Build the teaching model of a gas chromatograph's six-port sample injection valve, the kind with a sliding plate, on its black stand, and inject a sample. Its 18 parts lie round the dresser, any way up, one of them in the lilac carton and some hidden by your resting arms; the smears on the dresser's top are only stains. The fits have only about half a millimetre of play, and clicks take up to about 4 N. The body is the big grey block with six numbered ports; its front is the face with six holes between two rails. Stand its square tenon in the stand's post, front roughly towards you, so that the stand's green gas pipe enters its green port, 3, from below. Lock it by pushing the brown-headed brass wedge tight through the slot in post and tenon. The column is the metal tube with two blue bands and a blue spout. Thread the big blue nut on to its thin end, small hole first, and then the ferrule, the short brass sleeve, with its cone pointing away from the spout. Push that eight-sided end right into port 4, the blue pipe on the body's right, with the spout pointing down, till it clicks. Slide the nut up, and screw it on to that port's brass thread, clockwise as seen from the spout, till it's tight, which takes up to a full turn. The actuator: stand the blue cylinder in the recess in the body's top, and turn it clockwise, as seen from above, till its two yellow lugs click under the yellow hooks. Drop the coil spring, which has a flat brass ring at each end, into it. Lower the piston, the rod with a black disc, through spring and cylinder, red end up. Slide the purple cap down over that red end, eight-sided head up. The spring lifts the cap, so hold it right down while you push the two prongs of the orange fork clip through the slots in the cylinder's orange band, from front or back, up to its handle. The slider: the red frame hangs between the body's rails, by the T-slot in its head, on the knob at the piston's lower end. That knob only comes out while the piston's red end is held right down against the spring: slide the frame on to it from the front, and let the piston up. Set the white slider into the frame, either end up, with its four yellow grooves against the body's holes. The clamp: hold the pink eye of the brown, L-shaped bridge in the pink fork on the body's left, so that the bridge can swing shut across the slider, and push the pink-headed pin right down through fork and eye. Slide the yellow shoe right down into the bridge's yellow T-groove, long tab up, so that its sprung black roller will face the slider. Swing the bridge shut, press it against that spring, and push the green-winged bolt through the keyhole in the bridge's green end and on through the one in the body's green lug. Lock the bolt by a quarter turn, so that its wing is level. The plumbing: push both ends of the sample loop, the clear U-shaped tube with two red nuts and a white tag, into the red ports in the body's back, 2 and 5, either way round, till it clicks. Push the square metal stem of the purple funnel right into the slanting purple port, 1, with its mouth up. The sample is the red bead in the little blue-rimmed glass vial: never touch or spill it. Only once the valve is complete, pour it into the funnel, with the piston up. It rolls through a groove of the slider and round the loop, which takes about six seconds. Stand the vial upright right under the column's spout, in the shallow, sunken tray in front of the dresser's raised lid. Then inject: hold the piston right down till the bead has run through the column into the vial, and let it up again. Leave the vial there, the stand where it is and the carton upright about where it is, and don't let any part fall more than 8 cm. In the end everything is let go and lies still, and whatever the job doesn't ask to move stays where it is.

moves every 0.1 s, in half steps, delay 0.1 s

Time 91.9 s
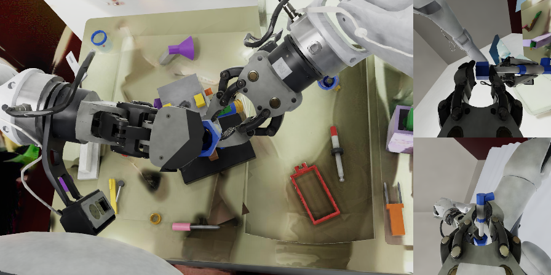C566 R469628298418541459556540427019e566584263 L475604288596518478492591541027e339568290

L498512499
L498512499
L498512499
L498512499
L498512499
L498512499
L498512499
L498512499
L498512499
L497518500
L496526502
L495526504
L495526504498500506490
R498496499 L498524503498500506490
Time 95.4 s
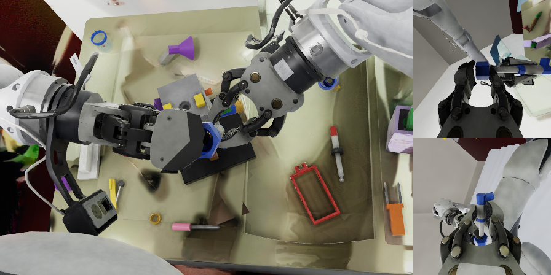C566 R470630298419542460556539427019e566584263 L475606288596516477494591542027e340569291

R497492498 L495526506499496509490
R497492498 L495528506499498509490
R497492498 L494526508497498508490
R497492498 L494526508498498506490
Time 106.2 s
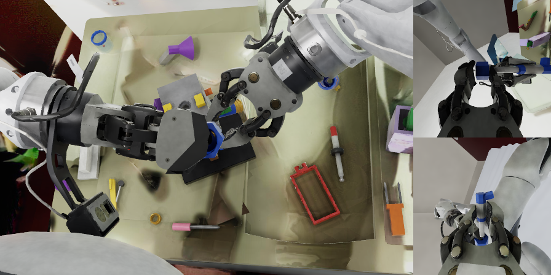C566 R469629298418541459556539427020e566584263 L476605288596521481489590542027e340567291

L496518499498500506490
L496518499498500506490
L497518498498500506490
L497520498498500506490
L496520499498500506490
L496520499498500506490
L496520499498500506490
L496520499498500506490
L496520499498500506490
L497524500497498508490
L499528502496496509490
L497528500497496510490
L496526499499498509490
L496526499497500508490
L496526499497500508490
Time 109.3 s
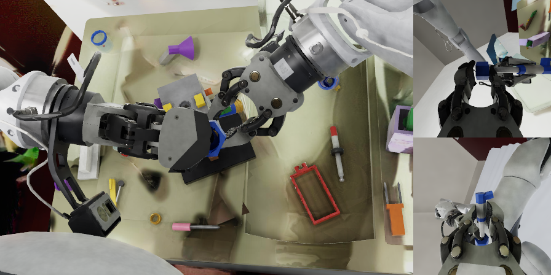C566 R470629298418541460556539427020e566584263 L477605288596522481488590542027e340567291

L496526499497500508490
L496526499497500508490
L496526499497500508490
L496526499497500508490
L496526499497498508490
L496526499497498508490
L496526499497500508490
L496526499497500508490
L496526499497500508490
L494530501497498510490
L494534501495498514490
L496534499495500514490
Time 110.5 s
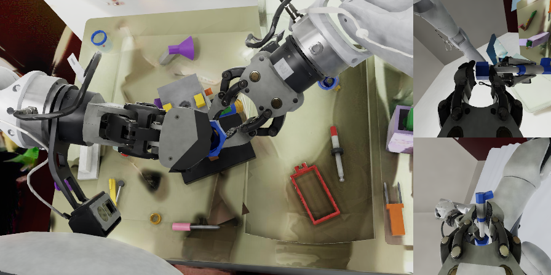C566 R470629298418541460556539427020e566584263 L477605288596522482487590541027e341567291

L494534498497500510490
L493534500499500509490
L493532500497498510490
L493532500496498509490
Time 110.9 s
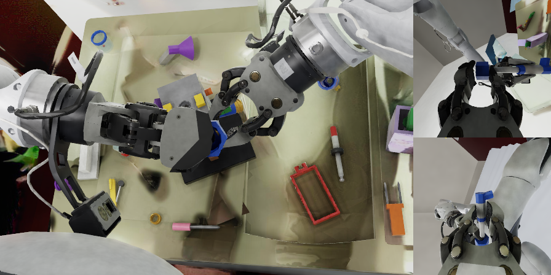C566 R470629298418541460556539427020e566584263 L477606288595523481486590541027e341567291

L493532500496498509490
L493532500496500509490
L493532500496500509490
L493532500496500509490
L493532500496498509490
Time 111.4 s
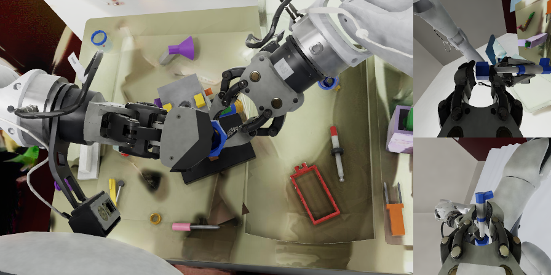C566 R470629298418541460556539427020e566584263 L477606288595523481486590541027e341567291

L493532500496498509490
L494532498497498508490
L493532500497498508490
L493532500496500509490
R497498498 L493532500496500509490
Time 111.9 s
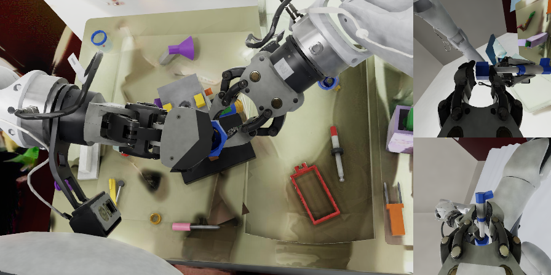C566 R470629298418541460556539427020e566584263 L477606288596523482486590541027e341567291

R497498498 L493532500497500510490
L494532498497500510490
L494532498497500510490
L493538500497500510490
L492544501496500512490
R497498498 L490546503496500512490
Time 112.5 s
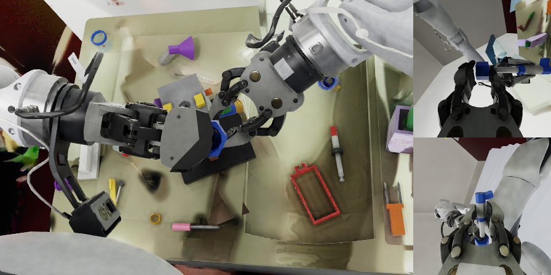C566 R470629299418542460556539427020e566584263 L477606288595523481486590541027e341567291

R497496498 L490548503495498511490
R498496496 L491546506495498511490
R498496496 L490544507495498511490
R497496498 L494546505496498512490
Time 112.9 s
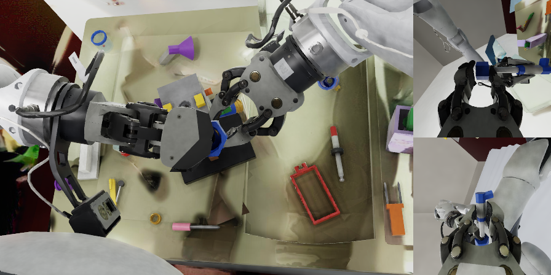C566 R470629299418542460556539427020e566584263 L477606289595524481486590541027e341567291

R497496498 L496548502497498510490
R496496495 L493548500497498510490
R496494495 L490548497495498511490
R496494495 L486546499495498511490
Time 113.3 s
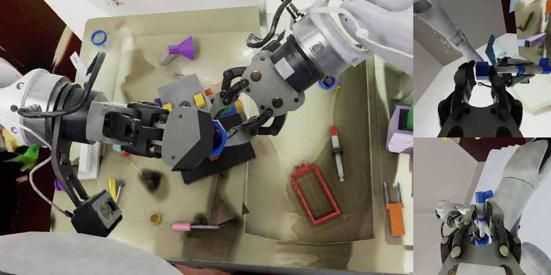C566 R470630299418542460556539427020e566584263 L477607289595524481486590542027e341567292

R496494495 L484544501495500511490
R496494495 L489548502495500511490
R496494495 L494550505496498512490
R496494495 L494548505497498510490
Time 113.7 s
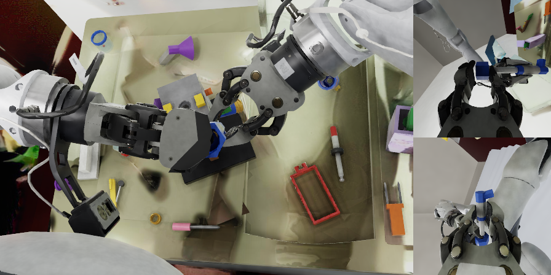C566 R470630299418542460556539427020e566584263 L476607289595524480486590541027e341567291

R496494495 L494548505497498510490
R495494494 L493548507496498512490
R495494494 L493548507495498511490
R495494494 L494548505497498510490
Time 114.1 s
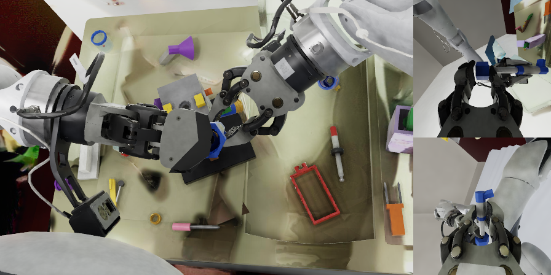C566 R470630299418542460556539427020e566584263 L476607289595524480486590541027e341567291

R495492494 L494546505497498510490
R495492494 L494546505496498509490
R495492494 L494546505495498511490
R495492494 L494546505496498512490
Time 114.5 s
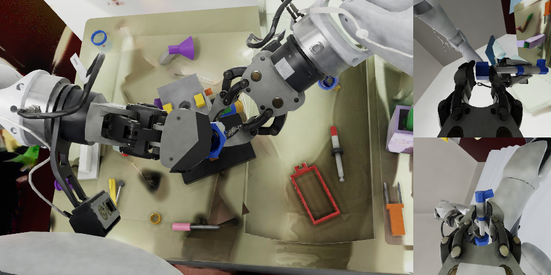C566 R470630299419542461556539427020e566584263 L476607289595524480486590541027e341567291

R495492494 L494546505497498510490
R495492494 L494546505497498510490
R495492494 L494546505497498510490
R495492494 L494546505497496510490
R495492494 L500500500500500500490
R495492494
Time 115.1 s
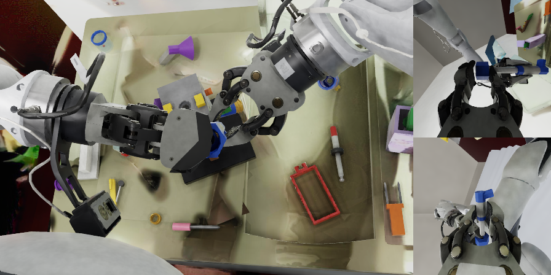C566 R470630299418542460556539427020e566584263 L476607289595523480487590541027e341567291

R496496495 L497506500
R498502496 L494512501
R498504496 L492504497
R500504497 L492506497
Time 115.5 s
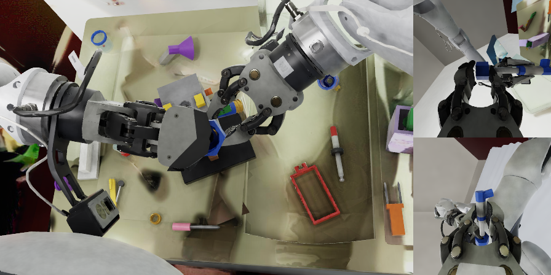C566 R469628299418540460555540427020e566583263 L476605289596522480488590541027e340567291

R501510498 L494512498
R503512500 L497516498
R503512500 L497516498
R503512500 L498510496
R503512500 L499504494
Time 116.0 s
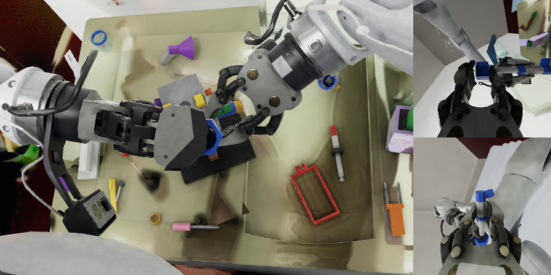C566 R469627298418539459555540427020e566583263 L476604288596522480488590541027e340567291

R503514500 L499500492
R503514500 L500496490
R503514502 L500498490
R503516502 L500500493
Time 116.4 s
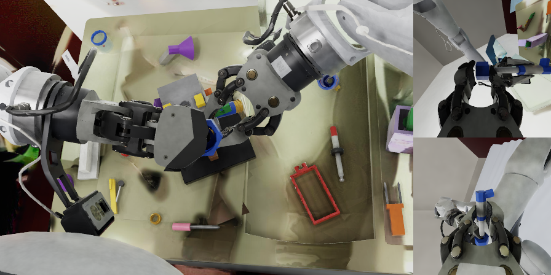C566 R469626298417539459555540427020e566583263 L476604288595524481486590541027e340566290

R505518504 L499502494
R505518504 L499502494
R505518504 L499502494
R505518504 L499504494
R505518504 L499504494
R505518504 L499502494
R505516504 L499502494
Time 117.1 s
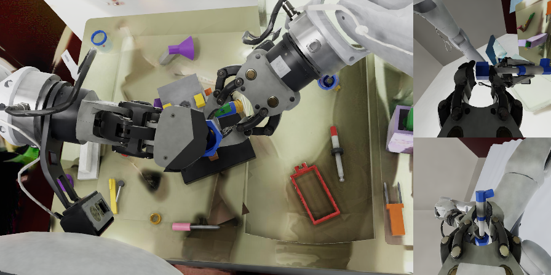C566 R469626298417539459555540427020e566583263 L476604288595524481485590541027e340566290

R506514502 L501500496
R504512501 L501498496
R503512502 L501498496
R503512502 L501498496
R505512504 L501498496
R506512502 L501498496
R504512501 L501498496
R504510501
R503510502
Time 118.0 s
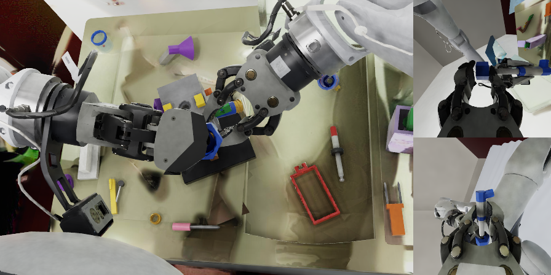C566 R469627298418539459556540427020e566583263 L476604287595524480485590541027e340566290

R505510504
R505512504
R505512504 L498504503500498500490
R504510501 L495510506499496502490
R504510501 L493514507
R504510501 L494512508498498503490
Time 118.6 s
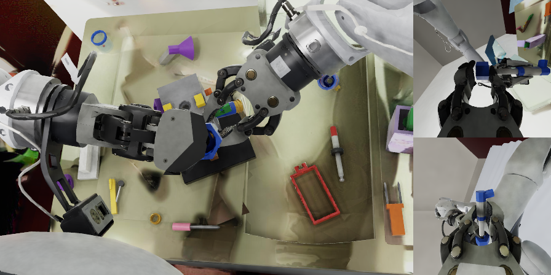C566 R469627298418540459556540427020e566583263 L475605287595524481485590540027e340566290

R504508501 L495510506
R504508501 L498508506
R502506501 L498506506
R502504501 L498506506
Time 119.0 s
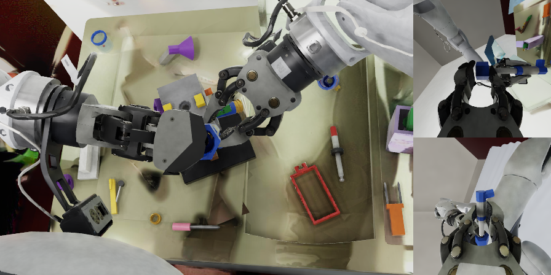C566 R469628298418540459556540427020e566583263 L475605288595525481484590540027e339566290

R502504501 L498506506
R502504501 L498506506
R502504501 L498506506
R502504501 L499504504
L498504503
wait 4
L500506503500498497490
L501512506
L499512504498500496490
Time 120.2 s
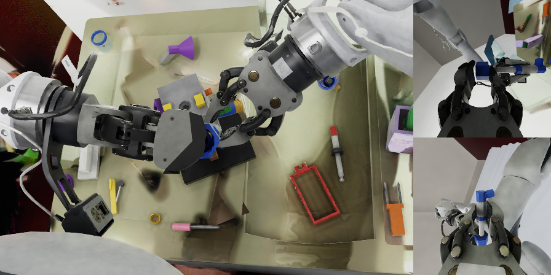C566 R469629298418541460556539427020e566584263 L475606288595524482485591540027e339567290

R498496499 L500508503
R498494499 L500506503
R497494498 L500506503
R498494499 L500506503
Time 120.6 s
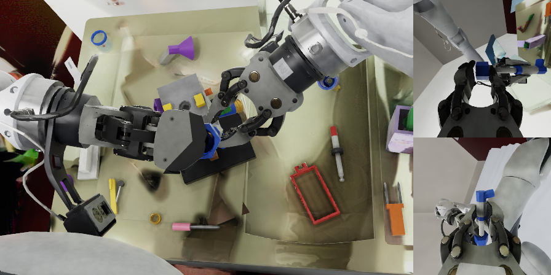C566 R470629298418541460556539427020e566584263 L475607288596522481487591539027e339568290

R498494499 L500506503
R497494498 L500506503
R497494498 L500506503
R498494499 L500506503
R497494498 L500506503
R497494498 L500506503
R497494498 L500506503
R497494498 L500506503
R497494498 L500506503
R498494499 L500508503
R498494499 L501512506
R498494499 L501512506
R498494499 L499512504
R497494498 L499512504
R497494498 L499512504
R497494498 L499512504
R497494498 L499512504
R497494498 L499510504
R497494498 L500510503
R497494498 L500510503
R497494498 L499510504
R497494498 L499510504
R497494498 L499510504
R498494499 L499510504
R498494499 L503516510
R497494498 L508522513498496503490
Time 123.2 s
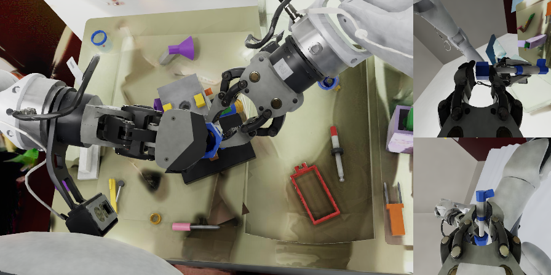C566 R470629298418542460556539427020e566584263 L475607289596521481488591539027e340568291

R497494498 L503524512498496503490
R497492498 L497524510
R497490498 L499524509
R497490498 L501524508498496506490
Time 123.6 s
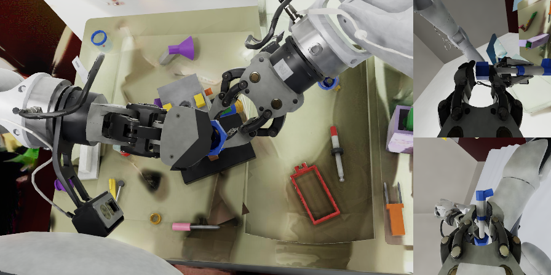C566 R470630299419542460556539427020e566584263 L476607289596520481489591539027e341569292

R497490498 L498524506498496506490
R497490498 L490524503498498506490
R497490498 L489524505498498506490
R497490498 L489522509498498506490
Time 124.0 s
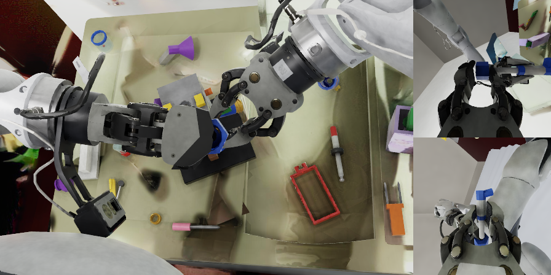C566 R470630298419542460556539427020e566584263 L477607290596520482489591539027e341569292

R498490499 L495522511498498506490
R498490499 L500522510498498506490
R498490499 L500526510498498506490
R497490498 L494530508498498506490
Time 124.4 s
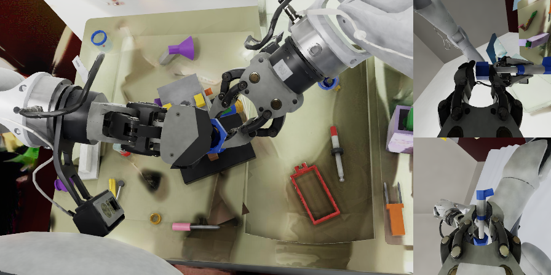C566 R470630298419542460556539427020e566584263 L476608290596520482489591539027e341569292

R497488498 L494528508498498506490
R498488499 L494528508497496508490
R498488499 L494528508497496508490
R497488498 L494526508497498508490
R497488498 L494526508497498508490
R498488499 L494526508498498506490
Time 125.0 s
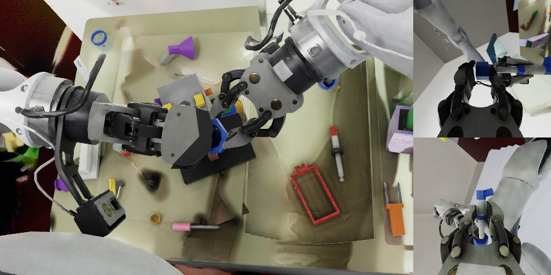C566 R470630298419543460556539427020e566584263 L476608290596519481489591539027e341569292

R498486499 L494526508500496507490
R497486498 L494526508500496507490
R497486498 L495526506497496508490
R497486498 L494526508497498508490
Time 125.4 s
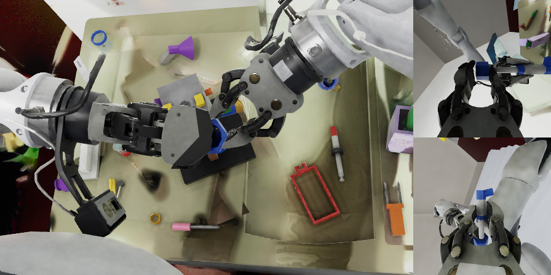C566 R470630298419543460556539427020e566584263 L476608290596519482489591540027e341569292

R497486498 L494526508497498508490
R497486498 L495526506497498508490
R497486498 L495526506500498507490
R497486498 L495526506500498507490
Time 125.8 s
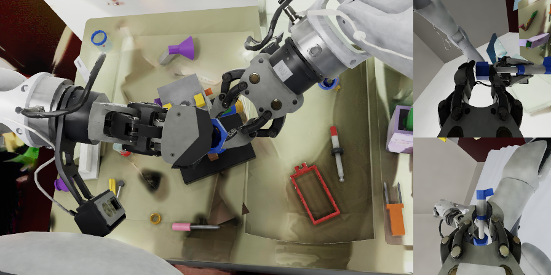C566 R470630298419543460556539427020e566584263 L476608290596519481489591539027e341569292

R497486498 L494526508497498508490
R497486498 L494524508497496508490
R497486498 L495524506498496506490
R497486498 L496520505500498507490
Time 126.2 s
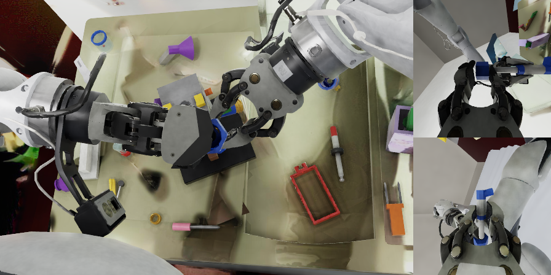C566 R470630298419543460556539427020e566584263 L476608290596519482489591539027e341569292

R497486498 L498514503497498508490
R497486498 L499508502497498508490
R497486498 L500504500501498506490
R498490499 L500508500
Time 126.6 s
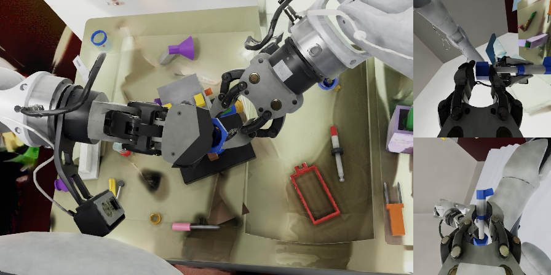C566 R470630298419542460556539427020e566584263 L477607290596520482488591539027e341569292

R500494500 L499512502
L499514502
L496516502
L496516502
L499516502
L499516502
L496516502
L496516502
L496516502
L496516502
L496516502
L497518500
L476488502
L454460502499498502490
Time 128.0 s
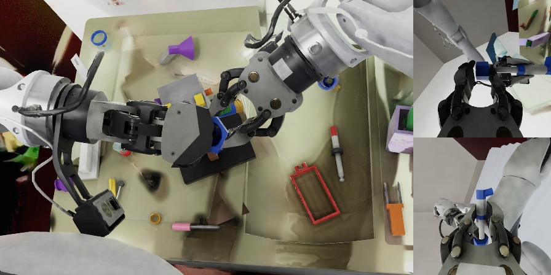C566 R469628298418540459556540427020e566583263 L476606290596521482487591539027e340568291

R500508503 L450492504509496511490
R506524505500502493490 L457536501516498522490
R506524505499502494490 L477528494509502514490
R506524505499502494490 L487534493509500514490
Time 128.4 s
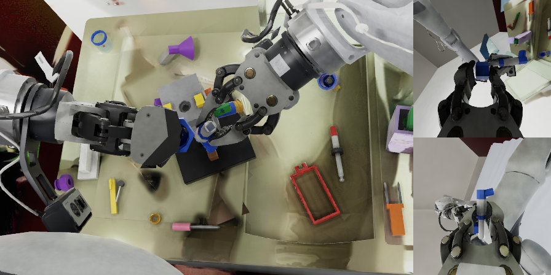C566 R468625298417538458555541427019e566583263 L467609291594532486477587543027e333566284

R508524503500502493490 L486554492514498522490
R508524503502502494490 L491542489510500517490e502506504
R508522503502502494490 L494542491510502517490e507508510
R506522505500502493490 L493556493512502521490
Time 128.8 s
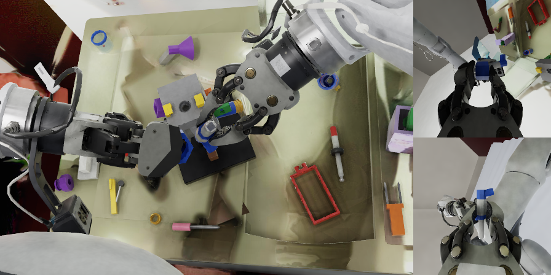C566 R468625298417537458555541427019e566583263 L464619291588547491463579549027e333566284

R506524505500502493490 L495552489509502519490
R506524505502502494490 L496556492507500517490
R506524505502502494490 L496564495510500520490
R508524503502502494490 L496566492509500521490
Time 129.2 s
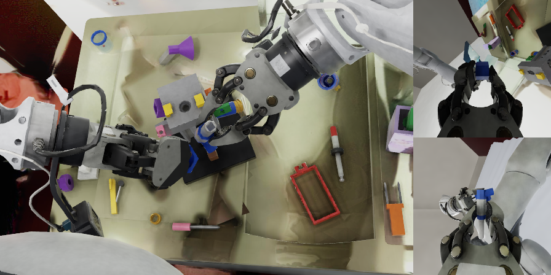C566 R468625298417537458555541427019e566583263 L462632292580560496451568554027e337566288

R508524503500502493490 L497564493508500520490
R506524505500502493490 L498566496508500520490e537516531
R506524505502502494490 L498568499508500520490e540522534
R506524505502502494490 L504538495503502510490
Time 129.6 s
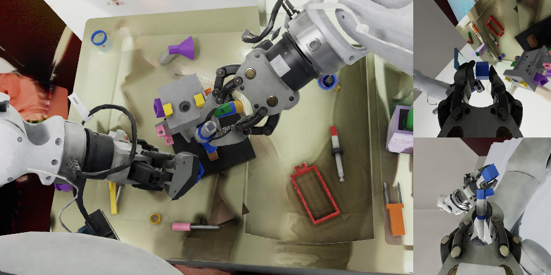C566 R468625298417537458555541427019e566583263 L460647292568573502440555557027e344567294

R508524503500502493490 L502538497502500511490
R508524503500502493490 L499556502507498517490
R506522505500502493490 L500568497508500520490
R506522505502502494490 L502540494502502511490
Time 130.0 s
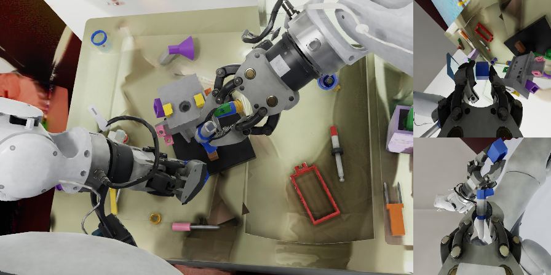C566 R468625298417537458555540427019e566583263 L459658293559580506433545558027e352570299

R506522505502502494490 L502540497502500511490
R506524505502502494490 L499556502507498517490
R508524503500502493490 L500570497508500520490
R508524503500502493490 L504540495502502511490
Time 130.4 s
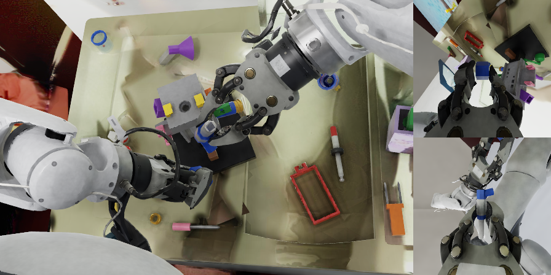C566 R468625298417537458555541427019e566583263 L457670294548587510427534559027e360574304

R508522503502502494490 L502540497502500511490
R506522505502502494490 L500556503507498517490
R506524505502502494490 L501570496508500520490
R506524505500502493490 L505542494502500511490
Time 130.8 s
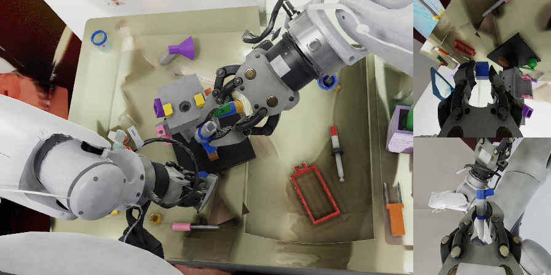C566 R468625297417537459555541427019e566583263 L456681295537592515423522560027e370579307

R506524505500502493490 L504542495502500511490e556504508
R506522505502502494490 L500558503505498516490e576508508
R508522506502502494490 L499562502508500520490
R508524506500502493490 L500540500503500512490
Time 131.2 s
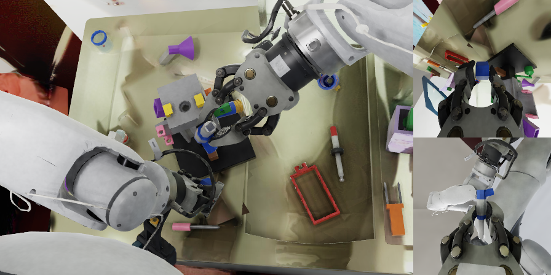C566 R468625297417537458555541427019e566583263 L455692295526595518420510559027e382583308

R506524505500502493490 L505534496501500506490
R506524505502502494490 L504534498502500504490e548500498
R508522503502502494490 L504532495502500504490e554494497
R508522503500500493490 L503522502
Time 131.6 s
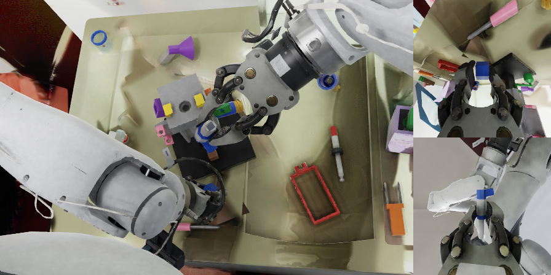C566 R468625298417537459555541427019e566583263 L454700295520596520419504558027e390586308

R508524503500500493490 L506518502500500503490
R506524505502502494490 L507516497e534494495
R506524505502502494490 L505514496502500501490e538488495
R506524505500502493490 L503510502
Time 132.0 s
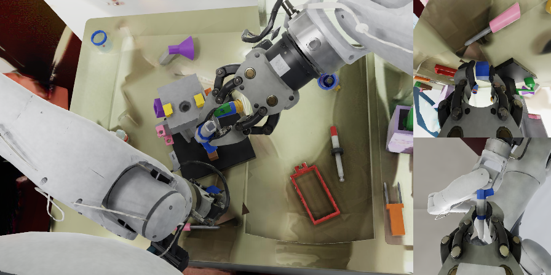C566 R468625298417537458555541427019e566583263 L454705295517596521419502558027e396586308

R506524505500502493490 L506512499502502501490
R506522505502502494490 L507512497
R506522505502502494490 L506506495e522492496
R508524503502502494490 L505500496e517488497
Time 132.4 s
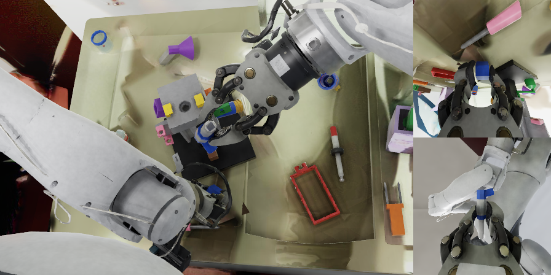C566 R468625298417537458555541427019e566583263 L454707296516596522419500558027e400586307

R508524503500502493490 L506496502
R506524505500502493490 L506498499
R506524505502502494490 L507498497
R506522505502502494490 L507496497
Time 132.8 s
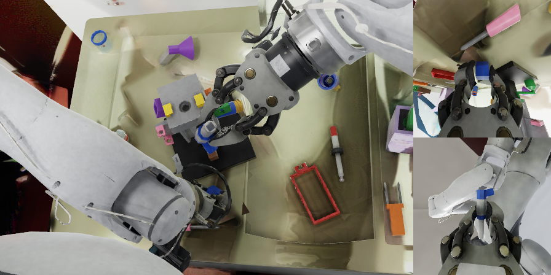C566 R468625297417537458555541427019e566583263 L454707296515596522419499559027e401585307

R506522505500502493490 L507496497
R509524504500502493490 L507496497
R508524506502502494490 L507496497
R506524505502502494490 L508496496
